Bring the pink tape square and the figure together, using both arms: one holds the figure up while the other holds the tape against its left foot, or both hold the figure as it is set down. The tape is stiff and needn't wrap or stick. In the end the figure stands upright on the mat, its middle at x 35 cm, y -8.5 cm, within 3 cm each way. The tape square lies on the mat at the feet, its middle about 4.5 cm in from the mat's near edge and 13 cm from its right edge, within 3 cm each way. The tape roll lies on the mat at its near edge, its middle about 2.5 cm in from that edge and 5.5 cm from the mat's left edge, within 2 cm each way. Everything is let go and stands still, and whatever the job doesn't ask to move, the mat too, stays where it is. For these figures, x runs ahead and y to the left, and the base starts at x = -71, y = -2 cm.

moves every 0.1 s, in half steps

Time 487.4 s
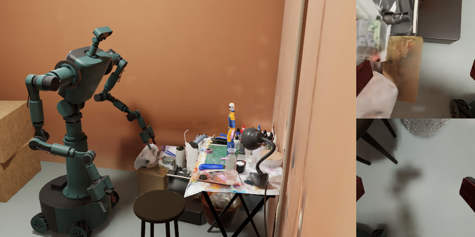C520 R407769625538591485467498406086e310686652 L450776831539592492471504404086e358683862 E500544

R515486514499496498500 L505486482497506499500 B500500502
R527476532501492496500 L503472463495510497500
R544462547500488494492e509498474 L507454441494516495500
R553450557500484494492e516498464 L508444426492520494500
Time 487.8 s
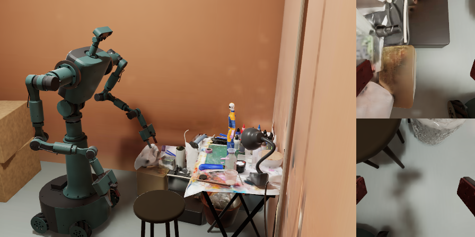C520 R415762632543590488473500404081e312686650 L453768821540590485461501408086e359683863 E500544

R556446558500482492492 L512442423489522493500
R560446559500484492494 L511440421491522492500
R559448561500484492493e535500472 L512440423492522494500
R559446561501484489494e538498461 L514440422490522495500
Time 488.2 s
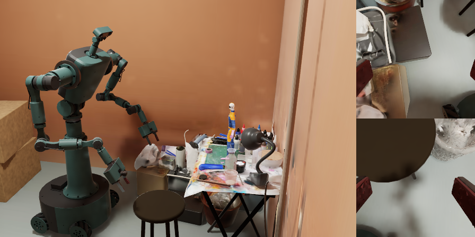C520 R429749645551586494485502401071e319686646 L456755804541586471445498416086e364684864 E500544

R558448559500482492492 L513440421491522492500
R558448559500484492494 L514440422491522492500
R559446561500484492492e554496477 L514438422490522495500
R561446561501484491494e559492469 L516438422492522494500
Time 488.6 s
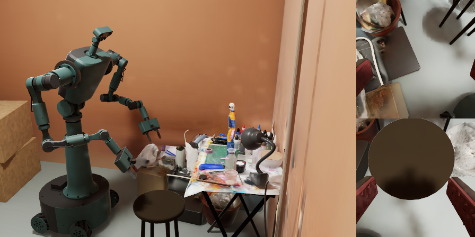C520 R442737658557582500496503400061e329686642 L459742787540582459431497427086e374687863 E500544

R560446557499484490493 L515438420491522492500
R560446559500484492494 L515438420489522493500
R559446561500484492492e567488487 L516438422489522493500
R561446561499484490494e569482481 L517436421491522492500
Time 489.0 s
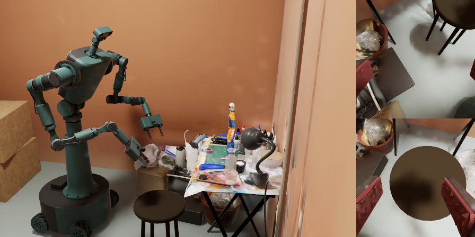C520 R456724671563577507508503400051e343684641 L463728769536576447419497441086e387688860 E500544

R560448559500484492492 L516438422492522494500
R560446559500484492494 L517436419489522493500
R558446559500484492492 L517436419489522493500
R560446559500484492494e569474500 L515436420490522495500
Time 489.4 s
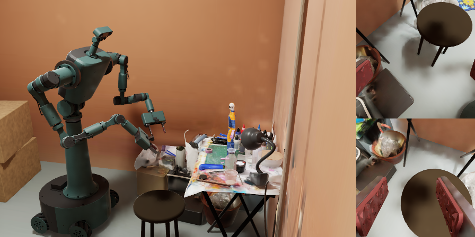C520 R469712683567573515520502402041e357680642 L466715752530571436410498456086e402688853 E500544

R561446561499484490493e571468499 L516436422491522492500
R560446559499486490494 L517436421491522492500
R548458548500488494494 L513448435492518496500
R537470537501490496500 L510460451492514496500
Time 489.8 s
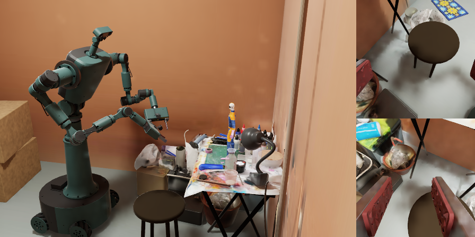C520 R481701694570569522529501404033e370675643 L470703737523566428404501471086e416685846 E500544

R517486520499494498500 L504478474495506497500
R501500504 L498494494
R498506501 L496500499
R498506501 L496502499
R498506501
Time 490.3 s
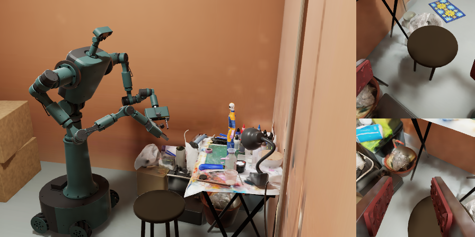C520 R483699696570568523530500405033e372673644 L471701735522565427404502473086e418684844 E500544

R496506501
R498504501
hold
B505500500
B510500499
B515500498
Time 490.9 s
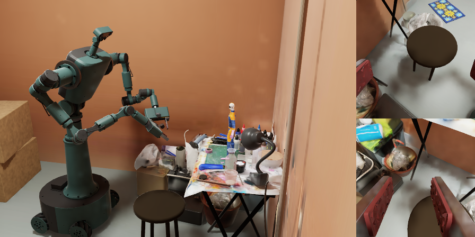C520 R484699696570568523531500405033e373673643 L471701735522564427404501472086e418684844 E500544

B518499497
B519499497
B519499497
B519499498
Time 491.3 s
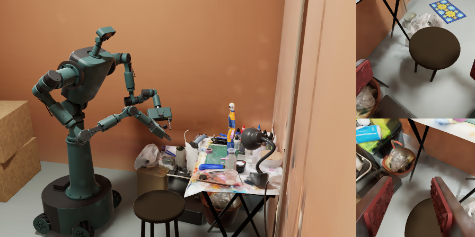C520 R488699694570568523531500405033e377673642 L475701733522564427404501473086e423684842 E500544

B519499497
B519499497
B519498497
B519498497
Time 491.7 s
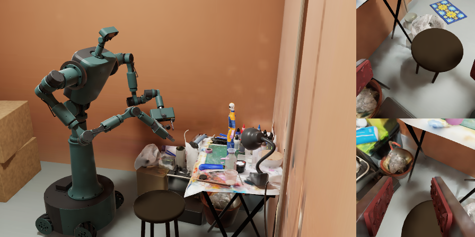C520 R492699691570568522530500405033e381673640 L480701730521564427404501473086e428684840 E500544

B519498497
B519499497
B519499497
B519499497
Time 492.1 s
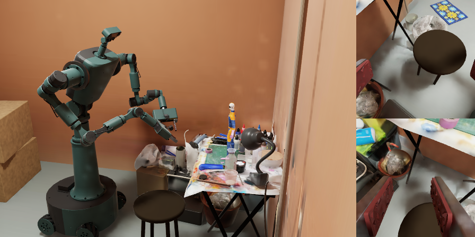C520 R497699688570568522529500404033e385673638 L484701728521564426404501474086e433684838 E500544

B519499497
B519498497
B519498497
B519498497
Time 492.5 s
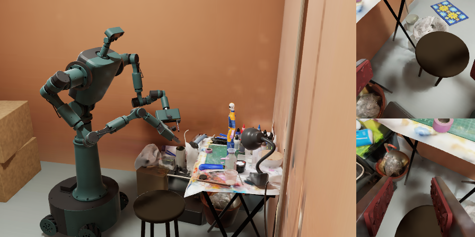C520 R501699685570568521529500404033e389673636 L489701725520564426403501474086e438684835 E500544

B519499497
B519499497
B519499497
B519499497
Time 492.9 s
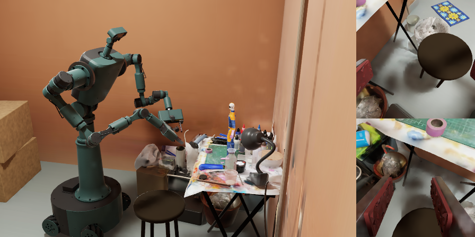C520 R505699683570568521528500404033e393673633 L493701722520564426403501475086e443684833 E500544

B519498497
B519498497
B519498497
B519499497
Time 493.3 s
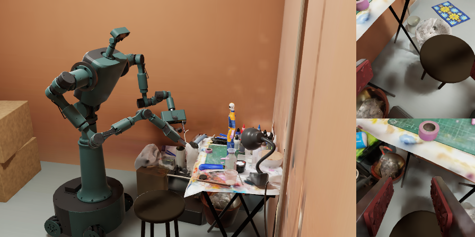C520 R509699680570568520528500404033e397673631 L498701719520564426403501475086e448684830 E500544

B519499497
B519499497
B519499497
B519498497
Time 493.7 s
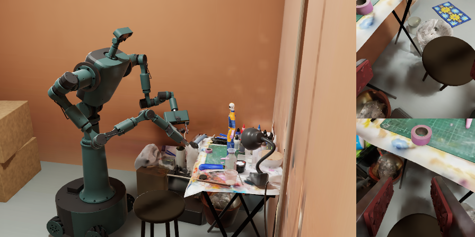C520 R513699677570568520527500404033e400673629 L502701717519564426403501476086e453684828 E500544

B519498497
B519498497
B519499497
B519499497
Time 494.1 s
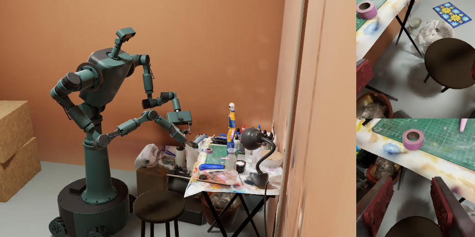C520 R518699674571568520527500404033e404673627 L507701714519564426403501477086e459684825 E500544

B519499497
B519499498
B519499497
B519499497
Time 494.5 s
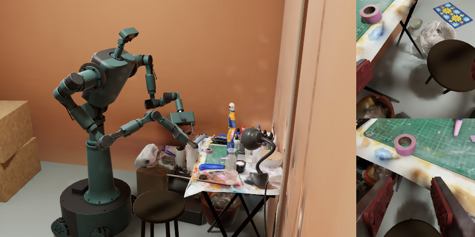C520 R522699671571568519526500403033e408673625 L511701711518564426403501477086e464684823 E500544

B519498497
B519498497
B519498497
B519499497
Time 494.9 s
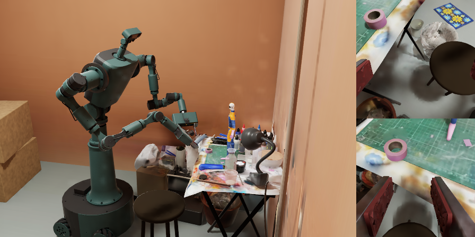C520 R525699669571568519526500403033e412673623 L515701709518564426403501478086e468684821 E500544

B519499497
B519499497
B519499497
B519498497
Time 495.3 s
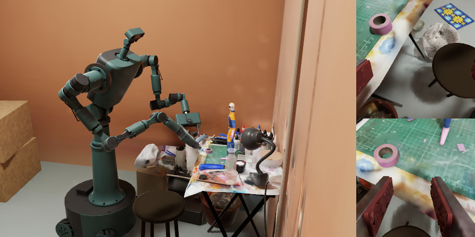C520 R530699666571568518525500403033e416673620 L520701705517564426402501478086e474684818 E500544

B519498497
B519498497
B519499497
B519499497
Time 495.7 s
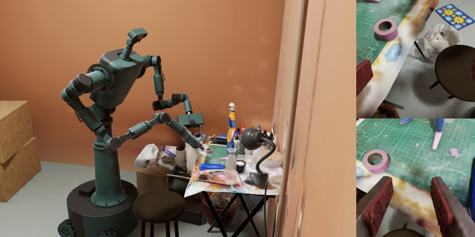C520 R534699662571568518524500403032e420673618 L524701702517564425402501479086e479684815 E500544

B519499497
B519499497
B519499497
B519499497
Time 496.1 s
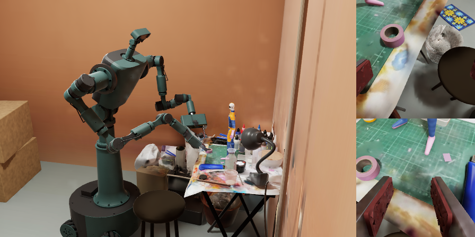C520 R538699660571568518524500403032e424673616 L528701700517564425402501479086e484684812 E500544

B519498497
B519498497
B519498497
B520499497
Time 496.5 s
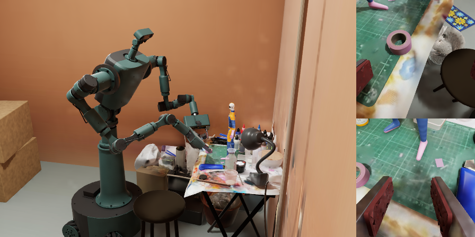C520 R542699656571568517523500403032e427673613 L533701696516564425402501480086e489684810 E500544

B519499497
B519499497
B519499497
B519499497
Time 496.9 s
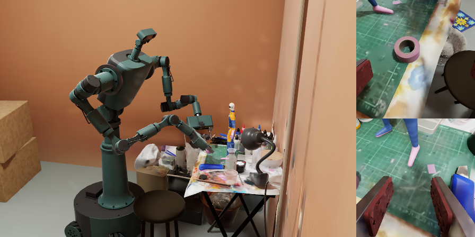C520 R546699653571568517523500403032e431673611 L537701694516564425402501481086e494684807 E500544

B519499497
B519499497
B519498497
B519498497
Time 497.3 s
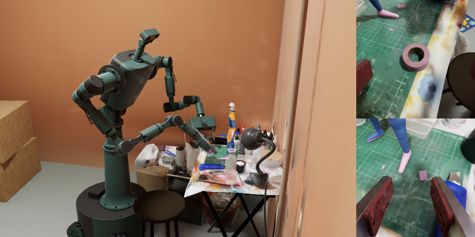C520 R550699650571568516522500402032e435673609 L541701691515564425402501481086e498684804 E500544

B519498497
B515499498
B510499499
hold
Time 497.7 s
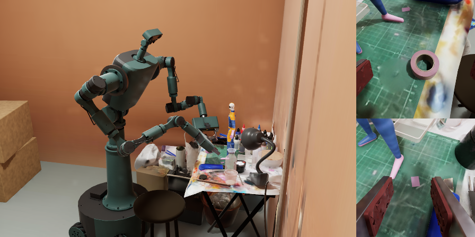C520 R553699648571568516522500402032e438673607 L544701688515564425402501482086e502684802 E500544

hold
hold
hold
L500506494500502500495
L497512488500502500495
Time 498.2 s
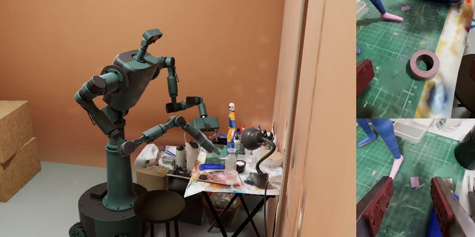C520 R554699648571568516522500402032e438673607 L544702688514565425402501482083e502684802 E500544

L498516484500500500490
L497520482500500500491
L498518484
L498518484500502500491
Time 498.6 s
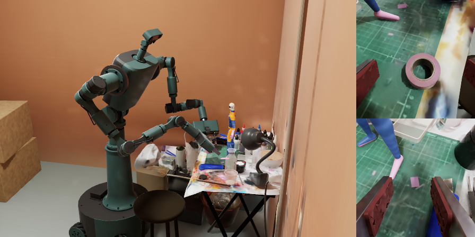C520 R554699648571568516522500402032e438673607 L544706684514565425402501482072e501685799 E500544

L498520484500502500494
L498514490
L499514492500500500495
L501516491500500500495
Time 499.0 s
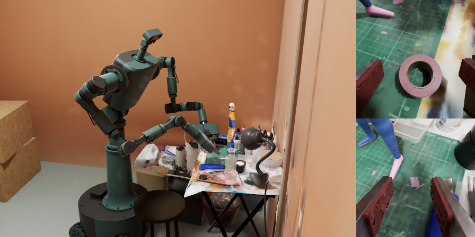C520 R554699648571568516522500402032e438673607 L544709681514565425402501483065e501685798 E500544

L501516493502500499494
L501516493
L500514494
L500510496
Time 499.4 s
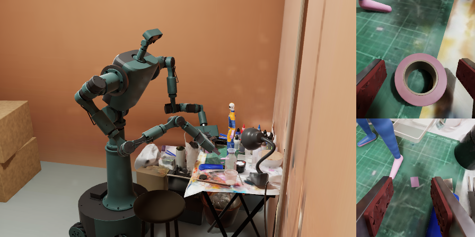C520 R554699648571568516522500402032e438673607 L544713680514565425402501482061e500685797 E500544

L501504497500500500494
L500502500500500500494
L500500500500500500488
L500500500500500500488
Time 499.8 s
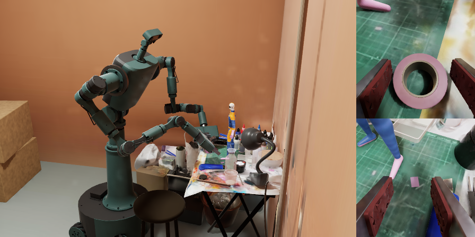C520 R554699648571568516522500402032e438673607 L544713680514565425402501483048e500685797 E500544

L500500500500500500488
L500500500500500500488
L500500500500500500488
L500500500500500500488
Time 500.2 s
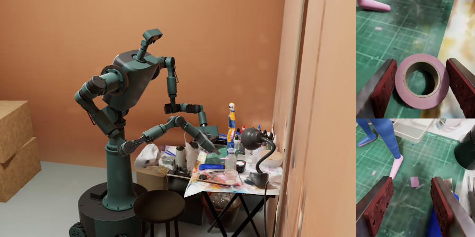C520 R554699648571568516522500402032e438673607 L544713680514565425402501483041e500685797 E500544

L500500500500500500494
L500500500500500500494
L500496500500500500494
L500490500500500500504
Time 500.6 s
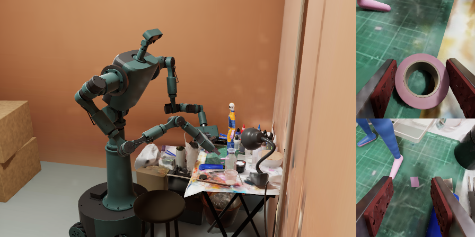C520 R554699648571568516522500402032e438673607 L544713680514565425402501483041e500685797 E500544

L502486506
L506484508
L511490515
L514496522
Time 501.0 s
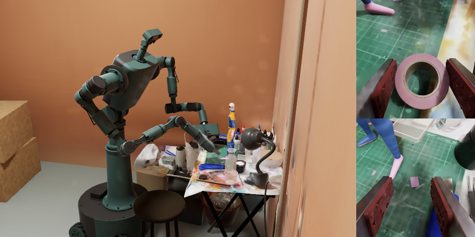C520 R554699648571568516522500402032e438673606 L545710682514565425402501483041e501684798 E500544

L510500520
L510502520
L512500523
L510500518
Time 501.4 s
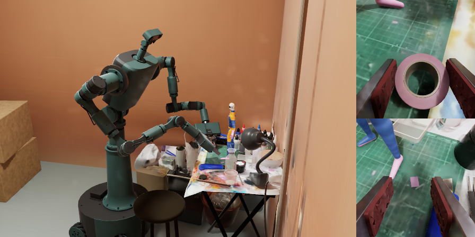C520 R554699648571568516522500402032e438673606 L547710687514565426402501483041e503684802 E500544

L510500518
L514500522
L512500519
L508506514
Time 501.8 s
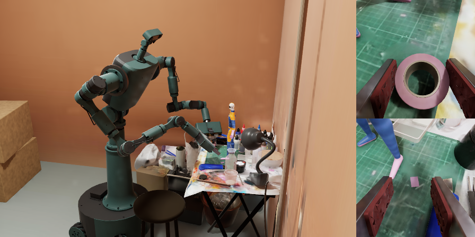C520 R554699648571568516522500402032e438673606 L549710691514565426402501483041e504684805 E500544

L508510514
L506512508
L501512502
L498510501
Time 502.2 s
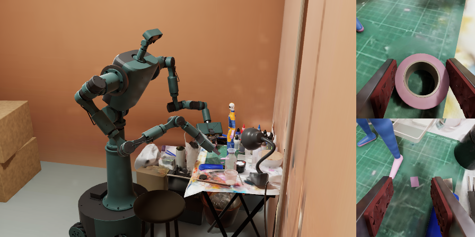C520 R554699648571568516522500402032e438673606 L551712692514565425402501483041e504683807 E500544

L500508500
L500504500500500500516
L500502500500500500516
L500500500500500500508
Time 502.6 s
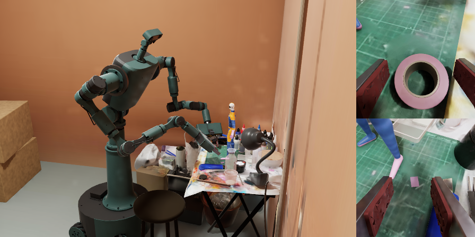C520 R554699648571568516522500402032e438673606 L551713692514565425402501483056e504684807 E500544

hold
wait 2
L500488504
L499476507
L502464510500500500508
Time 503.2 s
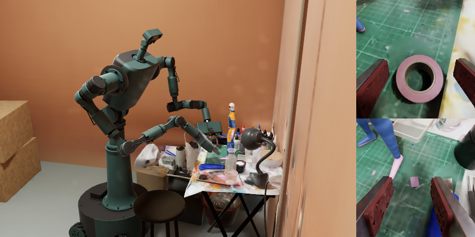C520 R554699648571568516522500402032e438673606 L550710693514565425401501483059e505683808 E500544

L505454513500500500508
L523446508489508500507
L538440502478516500505
L549438499477518501507
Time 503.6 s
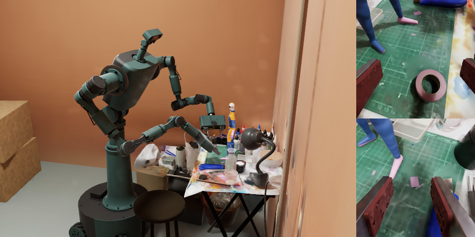C520 R554699648571568516522500402032e438673606 L555698694507557418400499491070e513678812 E500544

L558436498475520502505
L561434496474518500506
L559434497474518500505
L559434497475518502507
